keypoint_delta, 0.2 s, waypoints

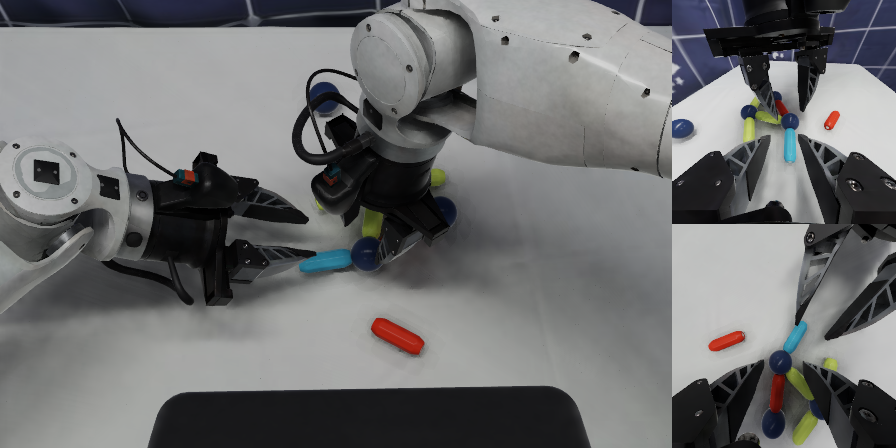R 18 799 409, -18 97 -14, -62 0 79, 47. L -53 799 403, 85 51 12, 14 0 -99, 34. Camera 854, -2 89 46, 100 2 0

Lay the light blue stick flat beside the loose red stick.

R500501497502501503501500501 L499503496499497501502497493
